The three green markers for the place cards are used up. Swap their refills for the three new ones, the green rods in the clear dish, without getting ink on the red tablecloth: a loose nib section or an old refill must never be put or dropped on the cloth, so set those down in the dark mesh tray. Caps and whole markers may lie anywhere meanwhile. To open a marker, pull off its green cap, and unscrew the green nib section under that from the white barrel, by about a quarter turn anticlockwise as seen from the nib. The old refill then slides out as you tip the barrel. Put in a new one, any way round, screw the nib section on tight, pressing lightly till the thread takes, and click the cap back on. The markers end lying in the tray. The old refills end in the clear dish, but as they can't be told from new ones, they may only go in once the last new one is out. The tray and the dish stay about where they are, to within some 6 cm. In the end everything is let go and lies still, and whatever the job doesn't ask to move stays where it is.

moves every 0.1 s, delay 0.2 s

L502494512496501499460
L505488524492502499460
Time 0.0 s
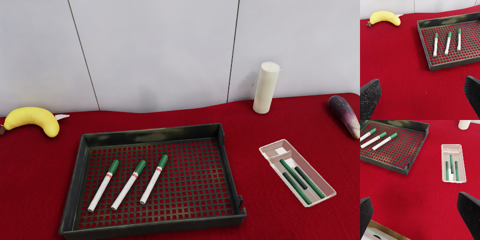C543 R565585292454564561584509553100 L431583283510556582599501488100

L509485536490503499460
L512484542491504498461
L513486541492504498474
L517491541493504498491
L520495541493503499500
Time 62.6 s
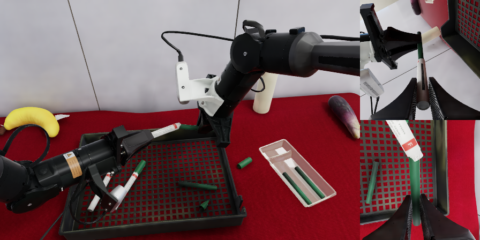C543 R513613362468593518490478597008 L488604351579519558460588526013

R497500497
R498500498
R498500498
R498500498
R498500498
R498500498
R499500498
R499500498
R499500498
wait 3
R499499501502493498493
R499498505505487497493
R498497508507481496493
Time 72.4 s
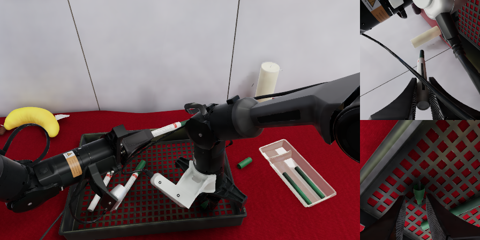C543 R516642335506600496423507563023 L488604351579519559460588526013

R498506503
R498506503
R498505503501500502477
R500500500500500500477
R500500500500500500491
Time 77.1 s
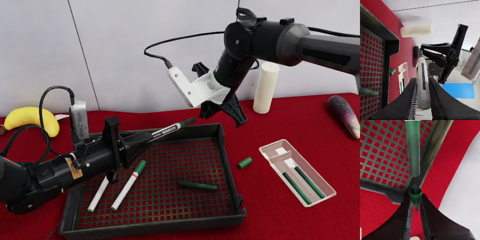C543 R517611374478594524445467577009 L488605351577515562519402501013

hold
hold
hold
hold
R497499498500501501492
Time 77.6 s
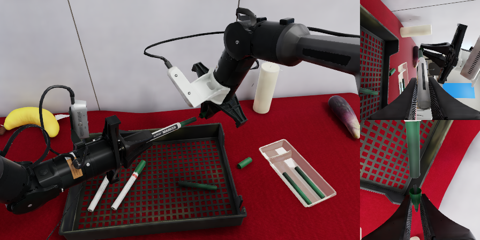C543 R517611374478594524445467577009 L488605351577515562519402500013

R494498495499502501492
R492498493499503501492
R495499495
R496499495
R497498495499502501492
R496498494
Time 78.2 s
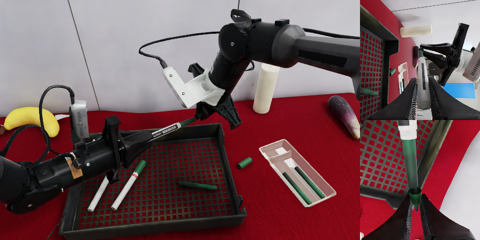C543 R514611373477594524447467578009 L488605351577515563519402500013

R496498493499503501492
R498499495
R500500496
R502501497
R502501498
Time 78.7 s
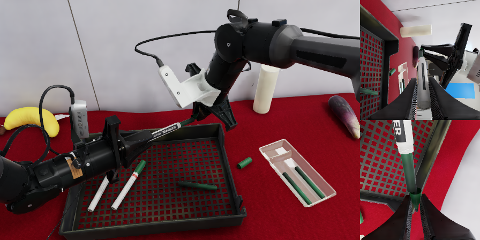C543 R512610371477594524450467580009 L488605351577515563519402500013

R502501498
R502501498
R502501499
R501500499
hold
hold
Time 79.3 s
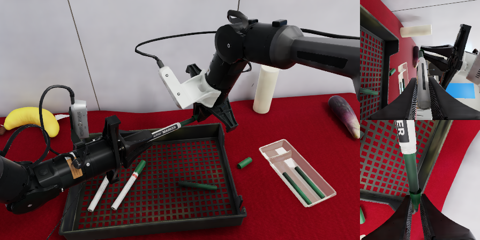C543 R512611371477594524450467580009 L488605351577515563519402500013

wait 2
R495500496500499500492
R490499493499498500492
R484498489
R481497486
R486497489
R489497491
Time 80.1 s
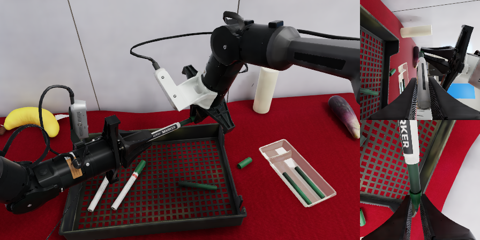C543 R508610368477594524449467579009 L488605351576515563519402501013

R491497492
R492497493
R491496493
R491497493
R492497494
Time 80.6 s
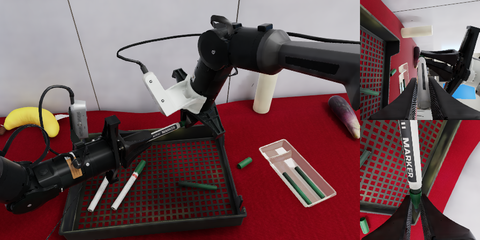C543 R505610365477594524449467580009 L488605351576516563519402501013

R493497494
R493498494
R493498494
R493498494 L501499500517503513490
R493497494 L501499500534506526490
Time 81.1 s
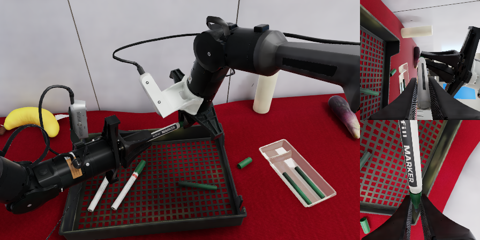C543 R504609364478594525449467580009 L488605351576515563519402501013

R493497494 L501499500546509535490
R494497494500500500492 L501500500550510539490
R494498495 L501500500551510540490
R494498495 L501500500552510540490
R495499494 L501500500552510540490
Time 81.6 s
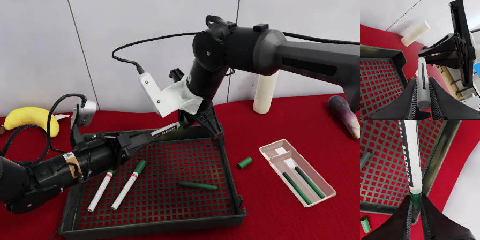C543 R504609364479594525449467580009 L488605351577514562553433448013

R495499494 L501501500552510540490
R497500495499501501492 L501501500552510540490
R498500496 L501501500551510540490
R500501497 L501501500551510540490
R500501498 L501502500551510540490
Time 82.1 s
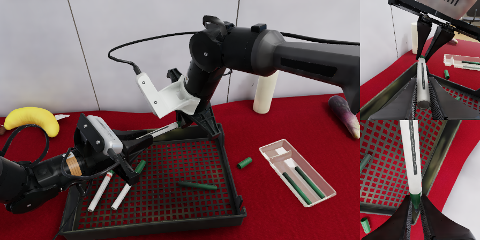C543 R503608363479594526449467580009 L488604351579514560559510420012

R500502498 L501502500551510540490
R500502498 L501502500551510540490
R500502497499501501492 L501502500551510540490
R500503498 L501502501551509541490
R500503499 L501502501552509541490
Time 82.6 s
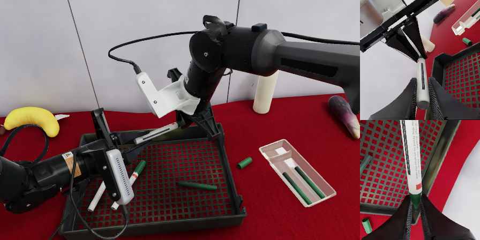C543 R503608363479594526450467580009 L488604351580516558515588455012

R500503499498501501492 L501502501553510542490
R501504498 L502502500554511544490
R501504498 L502502500555511544490
R500503498 L502502500537507531490
R500503498 L502502500521505518490
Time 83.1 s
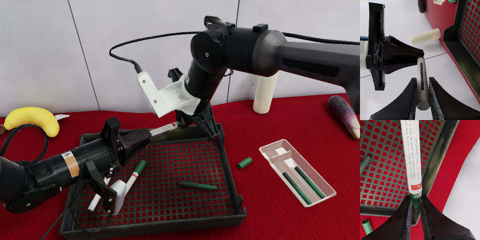C543 R503608363478594526452466581009 L488604351579518559467593516013

R500503498 L502502500510503509490
R500503498 L502502500505502505490
R500502499 L502502500504501504490
R500502499 L502502500503501504490
L502502500502501503490
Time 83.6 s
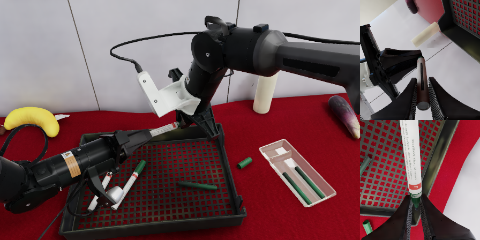C543 R503608363477594525452467581009 L488604351578519560452579538013

L502502500
L502502500
R500501500500499500518 L502502500
R500501500500499500518 L502502500
R500501500500499500512 L502502500
R506500508 L500503499
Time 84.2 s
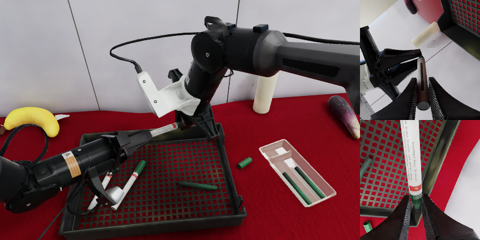C543 R502609361477594524451468581019 L488604351578519559451577541013

R509500511502502499500 L499502500
R509500511502502499500 L499502500
R507499509 L499502499
R516497514
R524496518
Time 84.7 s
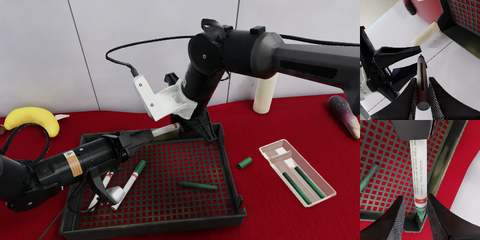C543 R502609361476595522451469581026 L488604351578519559450576542013

R533502515500500498500
R538508509498499496500
R532509503497499496500
R530512499496499495500
R530514496494499494500
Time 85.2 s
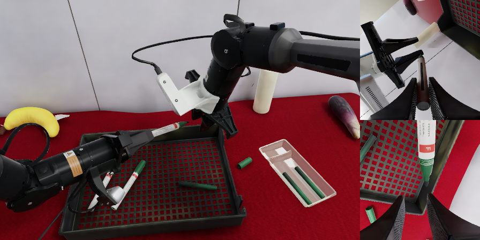C543 R516613366482596521450473582026 L488604351578519559450576541013

R534517494493499493500
R536520494493499493500 L499500500489498491490
R537524494492499492500 L499500500477496482490
R537525494492499492500 L500500500469495476490
R533528494491498492500 L501500500467494474490
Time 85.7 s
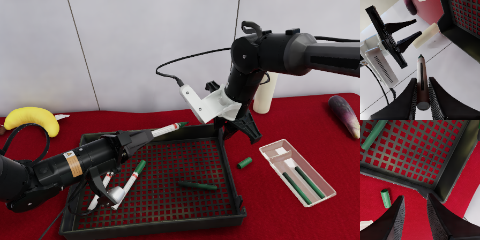C543 R527619365489598514447482583026 L488604351578519559453581535013

R527529494491498493500 L501500500470495476490
R521526494492497494500 L501500500474496479490
R517522494493498495500 L501500500478496483490
R512515495495498496500 L501500500484498487490
R507513495496498496500 L501500500491499493490
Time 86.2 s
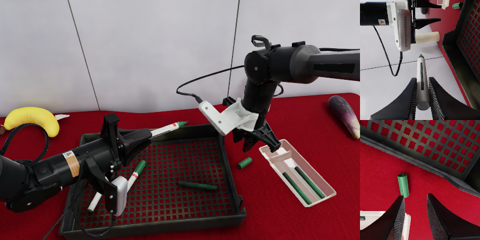C543 R539630365497600504445495584026 L488604351579518558482598494013

R504512496496497497500 L501500500497500497490
R503512496496497497500
R502510497496497498500
R502508499497498498500
R501507500498498498500
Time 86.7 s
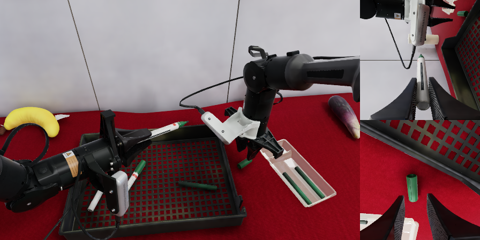C543 R541636363501600499443501582026 L488604351579518558490598484013

R501507500498498498500
R501504499
hold
hold
hold
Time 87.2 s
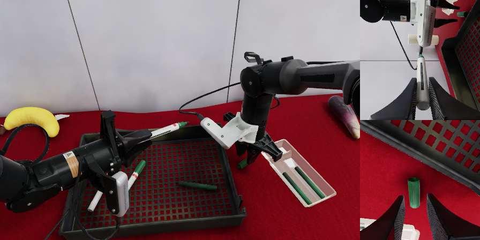C543 R541639363503600497442504581026 L488604351580518558490598484013

hold
hold
hold
hold
hold
hold
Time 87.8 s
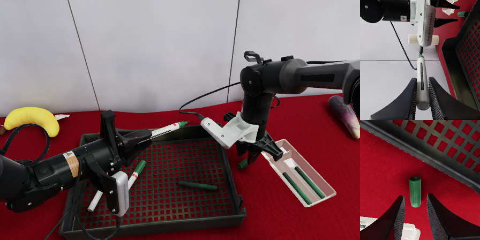C543 R542639363503600496441505581026 L488604351580517558490598484013

R501503501
R501506501
R502508501500501500500
R501510502
R501510502
R500511502
R501509501
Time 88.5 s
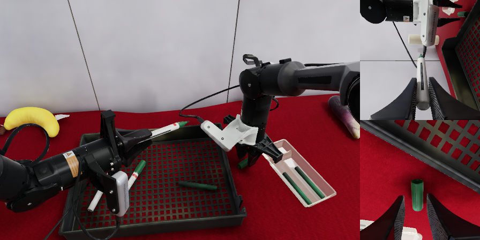C543 R542641362504600495441507580026 L488604351580517558490598484013

R501510500
R501511500
R501510500
R501508499
R501505499
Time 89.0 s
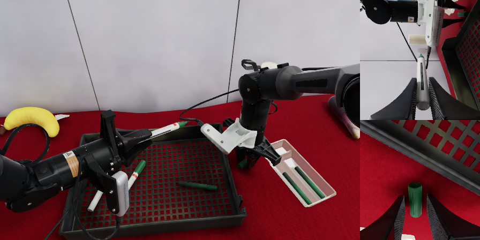C543 R542644363504600495441506580026 L488604351580517558490598484013

R501504499500501501475
R501504499500501501475
R501504499500501500487
R501503498500501500488
R501503498500501500488
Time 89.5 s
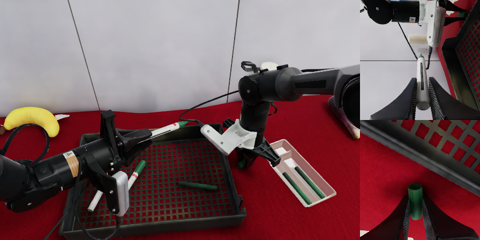C543 R542644363503600496441505581014 L488604351580517558490598484013

R501503498
R501503498
R501503498
R501503499
R501503499
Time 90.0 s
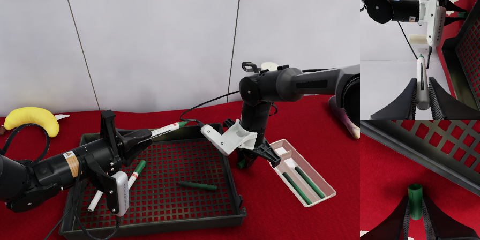C543 R542644363503600497441504581014 L488604351580517558490598484013

R501503498
R501502499
R501502499
R501489499
R501475499
R498460500502506504490
R494446502506512509490
R479442507510515513490
R466445508511516516490
R453450509510515518490
R443453510510514520490
